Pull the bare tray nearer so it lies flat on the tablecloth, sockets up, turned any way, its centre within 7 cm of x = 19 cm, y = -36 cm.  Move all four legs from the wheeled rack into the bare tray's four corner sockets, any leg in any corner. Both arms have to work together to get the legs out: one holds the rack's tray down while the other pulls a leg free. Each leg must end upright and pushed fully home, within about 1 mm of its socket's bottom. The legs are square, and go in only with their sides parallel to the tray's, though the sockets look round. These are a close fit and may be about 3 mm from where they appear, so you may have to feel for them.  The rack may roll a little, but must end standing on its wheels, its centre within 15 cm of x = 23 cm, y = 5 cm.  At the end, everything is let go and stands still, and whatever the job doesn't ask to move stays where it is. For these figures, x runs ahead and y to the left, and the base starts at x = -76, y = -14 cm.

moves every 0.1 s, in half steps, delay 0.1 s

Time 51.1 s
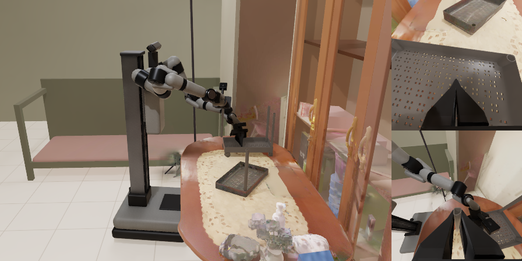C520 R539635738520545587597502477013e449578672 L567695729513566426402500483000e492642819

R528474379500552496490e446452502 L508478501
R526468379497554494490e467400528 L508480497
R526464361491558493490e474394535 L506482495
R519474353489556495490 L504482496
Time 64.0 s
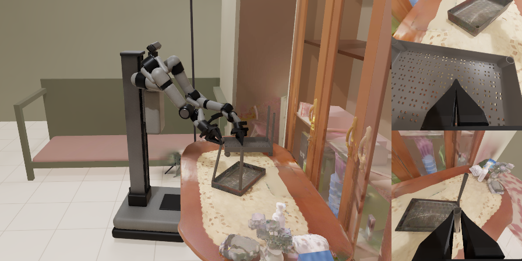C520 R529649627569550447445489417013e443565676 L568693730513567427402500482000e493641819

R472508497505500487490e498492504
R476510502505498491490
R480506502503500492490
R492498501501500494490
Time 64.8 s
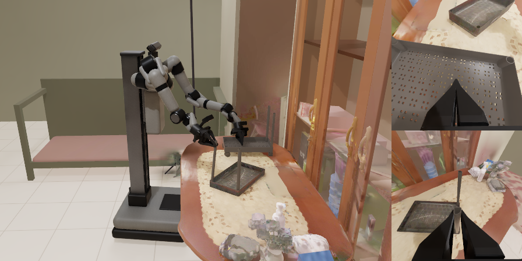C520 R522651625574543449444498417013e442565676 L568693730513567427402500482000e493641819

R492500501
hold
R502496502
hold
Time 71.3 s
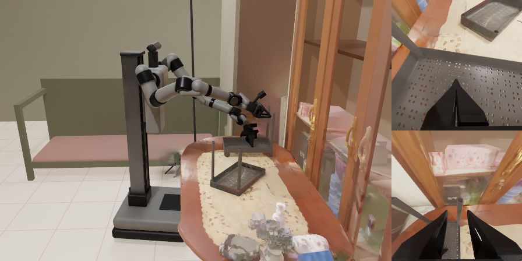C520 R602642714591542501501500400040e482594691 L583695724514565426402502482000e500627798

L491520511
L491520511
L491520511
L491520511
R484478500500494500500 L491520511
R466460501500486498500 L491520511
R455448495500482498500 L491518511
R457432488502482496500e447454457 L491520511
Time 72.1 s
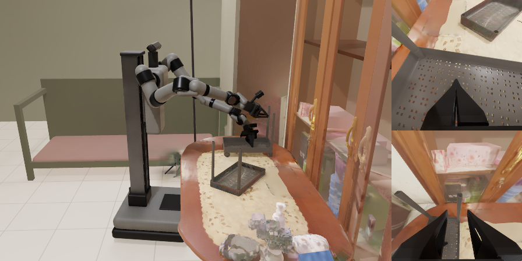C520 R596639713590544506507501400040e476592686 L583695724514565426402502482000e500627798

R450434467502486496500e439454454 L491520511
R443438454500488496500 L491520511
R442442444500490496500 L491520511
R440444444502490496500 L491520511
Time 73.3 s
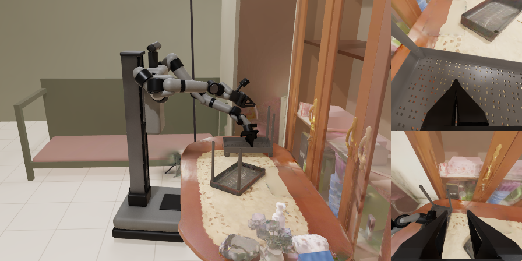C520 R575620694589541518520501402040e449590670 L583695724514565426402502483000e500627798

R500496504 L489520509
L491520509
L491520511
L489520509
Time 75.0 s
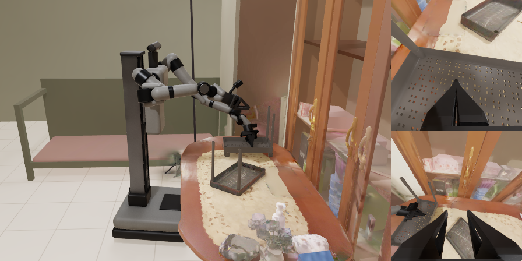C520 R564617671591541506511489401040e436603667 L582695724514565426402502483000e501627798

R467552437500514504500e481596508 L498522516e498500496
R479542472506510501500e496604521 L497520514e497496492
R499496492505506491500e515596531 L497520514e493500493
R511502507507504493500e530592539 L497518514e491506495
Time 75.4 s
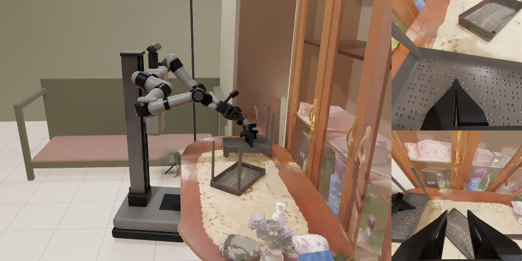C520 R558626659590544497503487401040e434622670 L581695723513565425401501484000e501627799

R519522530510502497500e543590550 L497520514e491506495
R531514549510500497500e556582556 L497520514e491506493
R541496562512498495500e567568561 L497520512e491504493
R546476570511498491500e573552565 L495520513e491506495
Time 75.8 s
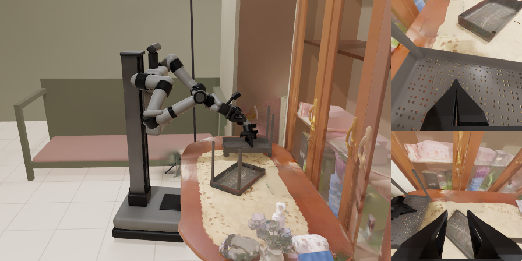C520 R562631666589545498502492400040e442636677 L582695723513565425401501484000e501627799

R546470576511496491500e574542569 L493520513e491506495
R545466580509494493500e572530569 L495520515e491506495
R540460576509496493500e567516563 L495520515e491506495
R534456571507496493500e558508558 L497518514e491506493
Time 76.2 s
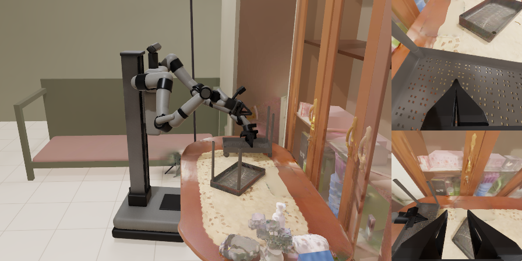C520 R570626680591542503504497400040e456644688 L582695723513565425401501483000e501627799

R524464556506496495500e546504552 L497518514e491506493
R517472543506496495500e530500539 L497520514e491506493
R511484529e515498527 L495520515e491506493
R505498512e504498516 L495520513e491506495
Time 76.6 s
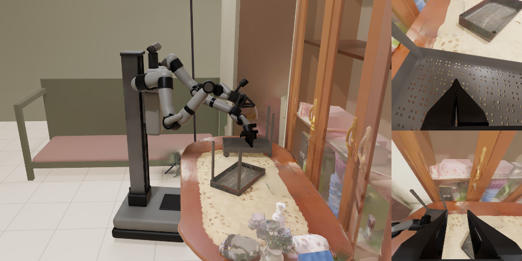C520 R575619691592538507507500400040e466645696 L582695723513565425401501484000e501627799

R500504502e497498510 L495520515e491506495
R500506502e495498509 L495520515e491506495
R500506502e495498507 L497518512e491506493
R500506502e495496507 L495518513e491506493
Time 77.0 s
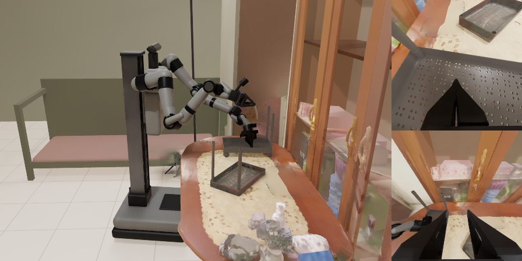C520 R575618691592538506507500400040e466645697 L582695723513565425401501484000e501627799

R500506502e495496507 L495520513e491506495
R500506502e495496507 L495520515e491506495
R500506502e495496507 L495520515e491506495
R500506500e495496507 L495520515e491506495
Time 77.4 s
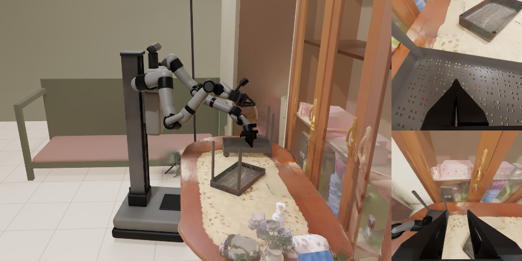C520 R575619692592538507507500400040e467646697 L582695723513565425401501484000e501627799

R500504498e495496507 L495520515e491506495
Re495496507 L495518513e491506495
Re495496507 L495520515e491506495
Re495496507 L495520515e491506495
Re495496507 L495520515e491506495
R516518516500504502500 L495518513
R530532535500506504500 L495518513
R552552557501506506500 L495520513
R564558556500508504500 L495518513
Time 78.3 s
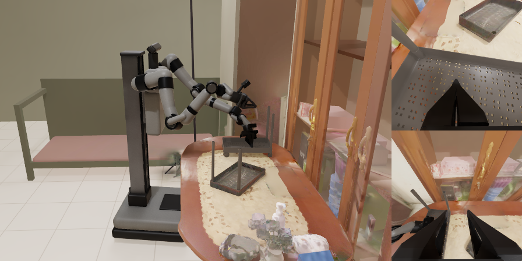C520 R579624697591541504504500400040e469647701 L582695723513565425401501484000e501627799

R571560559 L495520513
R570560553500504500500 L495520513
R562550538 L495520513
R554544537500502500500 L495520513
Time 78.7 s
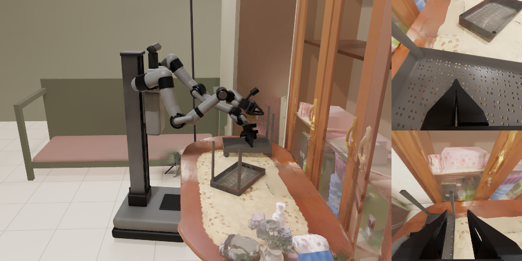C520 R592638708590544501501500400040e474647709 L582695723513565425401501484000e501627799

R541526522 L495520513
R532518515e517500530 L495520513
R517504508e510504521 L493520513
R509500509 L495520513
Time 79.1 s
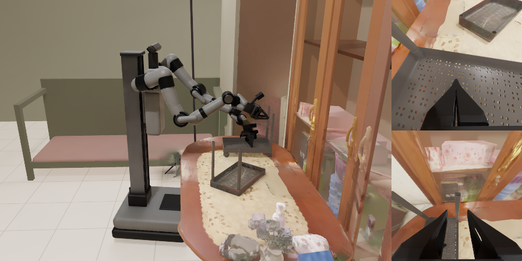C520 R599644712590544499499499400040e478647714 L582695723513565425401501484000e501627799

L495520513
L495520513
L495520513
L495518513
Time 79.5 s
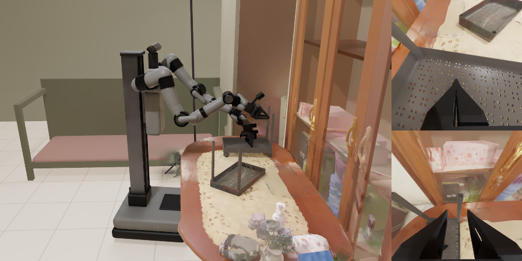C520 R600644713590544500500500400040e478647715 L582695723513565425401501484000e501627799

L495520513
L495520515
L495520513
L495520513
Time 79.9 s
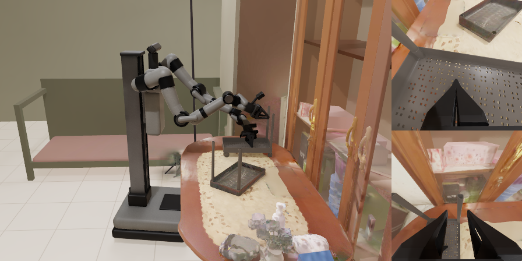C520 R600643713590543500500500400040e479646715 L582695723513565425401501484000e501627799

L495520513
L495520513
L495520513
R514506497 L495520513
R529510493 L493520513
R535510492 L493520513
R536504494 L495518513
R534500500 L497520514
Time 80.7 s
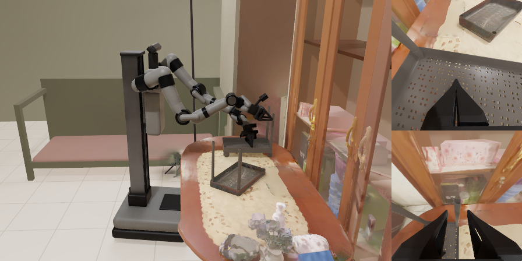C520 R606646711590544500500500400040e482643715 L582695723513565425401501483000e501627799

R530502501 L497520514
R518500502500500500460 L495520513
R506498503500500500460 L493520513
R500500502500502498475 L495520513
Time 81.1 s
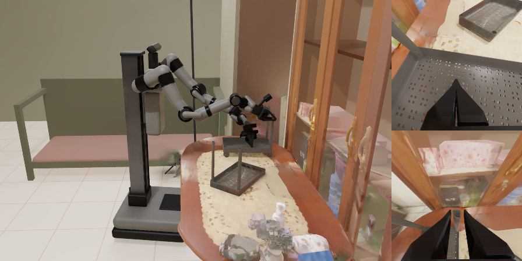C520 R610646711590544501500500400013e485640716 L582695723513565425401501484000e502627799

R500502502500502500488 L495518513
R500502500500500500489 L495520513
R500502500500500500489 L495520515
R500496500 L495518513
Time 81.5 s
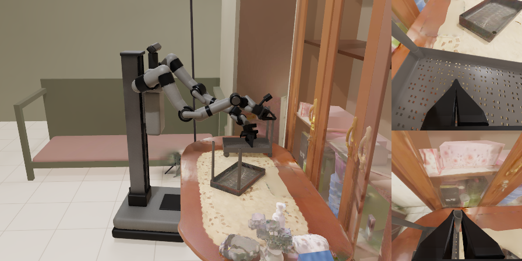C520 R610646711590544501500501400013e485639716 L582695723513565425401501483000e502627799

R500490500 L495518513
R500484498 L495518513
R500476500 L495518513
R500466500 L495518513
R502456500 L495520513
R503448494 L495520513
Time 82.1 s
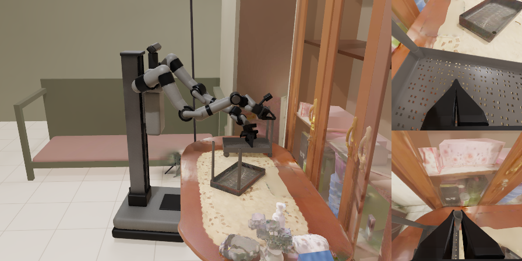C520 R609645711589546501500501400013e485639716 L582695723513565425401501483000e502627799

R505448489 L495520515
R501472490 L495520513
R499494490 L495518515
R499502488 L495520513
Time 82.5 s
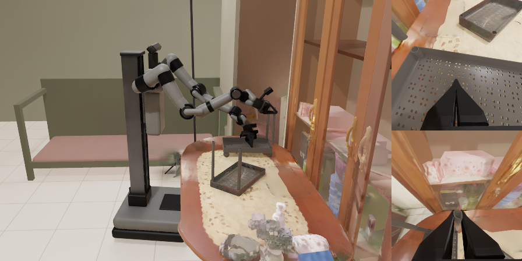C520 R610636709590543500500500400013e487636715 L582695723513565425401501483000e502627799

R498500484 L495520515
R498498484 L495520513
R499500486 L495520513
R501500486 L495520515
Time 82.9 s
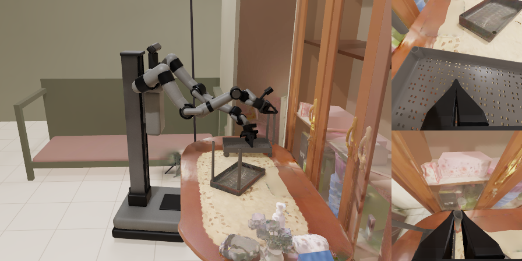C520 R610635706591542500500500400013e487635714 L582695723513565425401501484000e502626799

R499502492 L495520515
R500502496 L495520515
L495518515
L495518513
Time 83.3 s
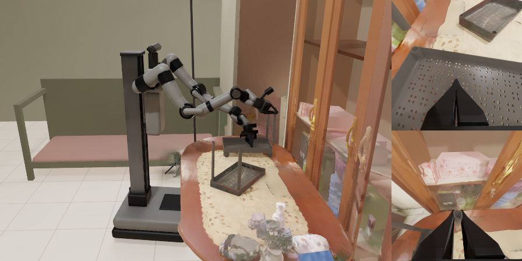C520 R610635705590543500500500400013e487635713 L582695723513565425401501483000e502626799

L495518513
R500504502 L497518514
R500504500 L497520514
R498504500 L495520513
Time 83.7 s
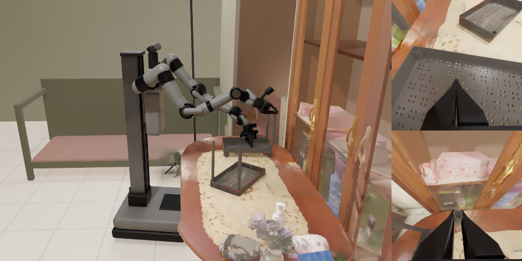C520 R610635705590543500500500400013e487634713 L582695723513565425401501483000e502626799

R498504500 L493520513
L495520513
L495520513
L495520513
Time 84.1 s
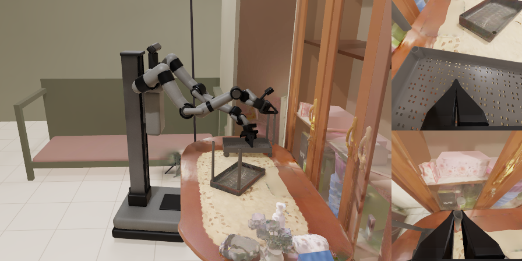C520 R610635705590543500500500400013e487634713 L582695723513565425401501484000e502626799

L493520513
R500504500 L495520513
R500504500 L495520513
L495520513
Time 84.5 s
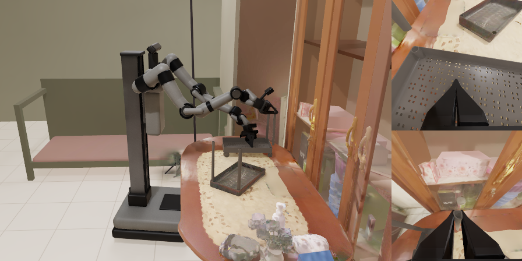C520 R610635705590543500500500400013e487634713 L582695723513565426401501484000e502626799

L493520513
L495520513
L495518513
L495520513
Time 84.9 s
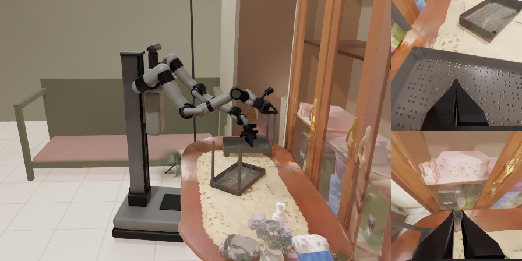C520 R610635705590543500500500400013e487634713 L582695723513565425401501484000e502626799

L495520515
L495518515
R487496469500514502490 L497512512
R474490440501528506490 L499504510
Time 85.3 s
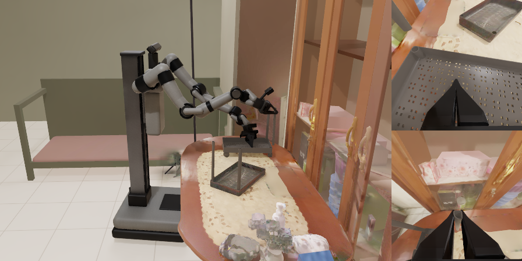C520 R610635704590544500499501400013e487634713 L582695723513565425401501483000e502626799

R459492402501544508490 L503498510
R450506391501548510490 L507490507
R445520379503548508490 L509484505
R443534381507546507490e506512534 L510478501
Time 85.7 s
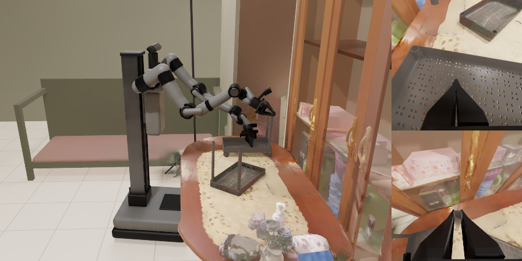C520 R602633684584548476471501404013e487635715 L582695725513567427402500483000e502625799

R446542389511542507490e510508537 L508480497
R454542404515536505490 L507482493
R471534435514522501490 L505482491
R476526448514516497490 L503482492
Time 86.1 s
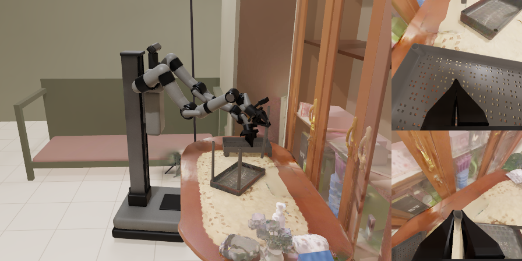C520 R591642662572555459446507416013e488636720 L582695726512568427402499482000e502625800

R493510469506508495490e510494517 L505482491
R504514481e510494519 L507482491
R512518499 L507484491
R508518497 L503490494
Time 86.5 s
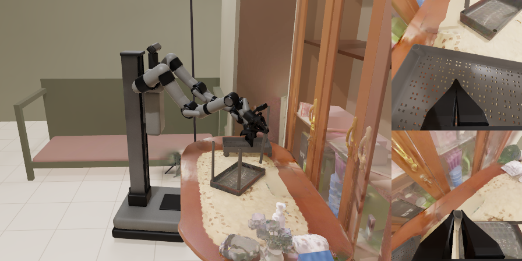C520 R588646655571556457442511419013e489635721 L582694726512568427402499483000e502624800

R501506494 L501494494
R500502496 L502496496
hold
hold
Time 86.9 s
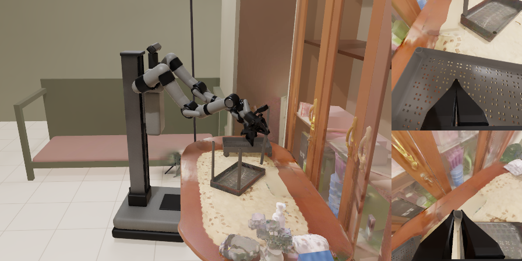C520 R589647656571556457442512419013e489635721 L583693725513567427402500483000e503624800

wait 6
R503506488
R504510477502502500490
R505512469
R507504471500504500490
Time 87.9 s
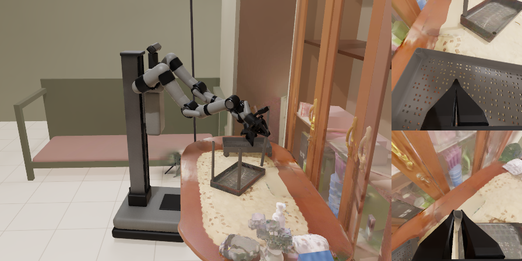C520 R589649652570556457441512420013e490634720 L583693725512567427401500483000e503624800

R506506483e508484503
R504510496
R503510506
R505508510
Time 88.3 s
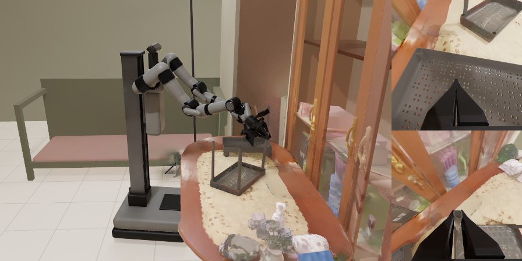C520 R589651648569556455439511421013e491631719 L583693725512567427401500483000e503624800

R502506502
R501504494
R499506490
R499508488
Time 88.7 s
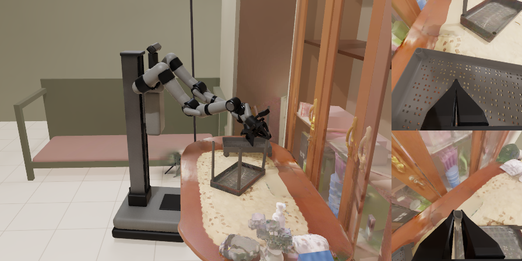C520 R590651648570556455440512421013e491631719 L583693725512567427401500483000e503624800

R496508502496500498490
R496510517488500499490
R497510526486500499490
R499516530490500501490
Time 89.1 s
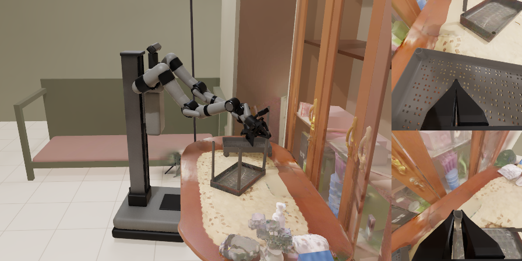C520 R590650649571552453441508420013e489634720 L583693725512567427401500483000e503624800

R494512519490502499490e495524531
R495512511494500501490e499514524
R502512518496498500490
R500510516496500500490
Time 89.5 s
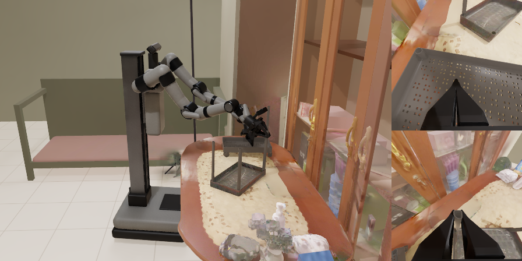C520 R589650651572548449441504420013e488638725 L583693725512567427401500483000e503624800

R496514519492500501490
R496514519492500501490
R497516512
R496516504
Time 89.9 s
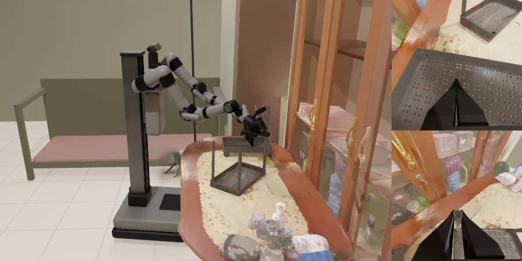C520 R589650654573545448441501419013e487640726 L583693725512567427401500483000e503624800

R496512502
R496512502
R496512502
R496512502
R498512502
R498510500
